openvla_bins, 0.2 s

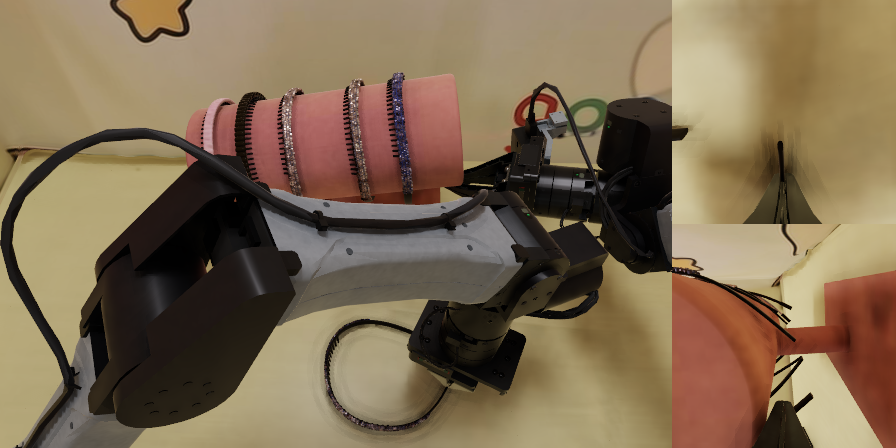R 139 -49 611, -92 -14 36, 20 64 74, 0. L 129 170 589, -1 63 78, 88 37 -30, 2. Camera 591, -3 -59 -80

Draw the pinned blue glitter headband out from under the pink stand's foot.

128 128 128 128 128 128 0 128 128 128 129 127 128 0
